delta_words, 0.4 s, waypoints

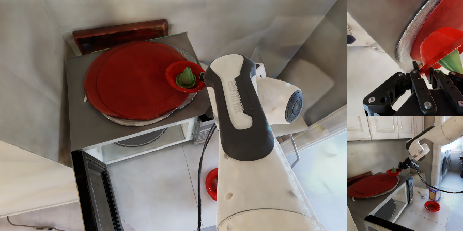R 109 535 426, -40 60 69, -88 -46 -12, 18. Camera 923, 0 89 45, 100 0 0

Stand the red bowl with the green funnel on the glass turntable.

R left 3 up 4 near 71 ccw 1 close 18
